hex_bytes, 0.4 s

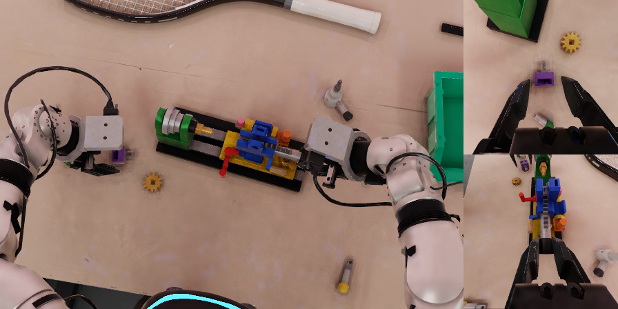R 113 860 243, -68 70 20, 29 0 96, 20. L -193 912 262, 51 86 0, 1 0 -100, 49. Camera 936, 0 96 28, 100 0 0

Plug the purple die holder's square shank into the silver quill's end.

800800800800800800FFF7FC8038407FD7F680470E
